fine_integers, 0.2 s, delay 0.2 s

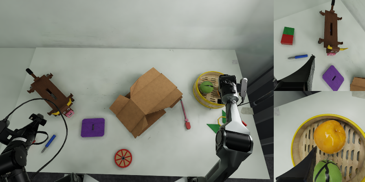R 454 -463 118, 24 -38 -89, -94 12 -30, 97. L 203 398 300, 60 32 -74, 73 -60 33, 100. Camera 62 -21 943, 42 2 -91, 2 -100 -2
45400,-46312,11800,19141,-23080,7039,9657,20340,39755,29966,25680,13972,11402,9960

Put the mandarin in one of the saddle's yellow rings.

46560,-46850,11973,18246,-23979,6574,9652,20328,39776,29955,25681,13972,11407,9960
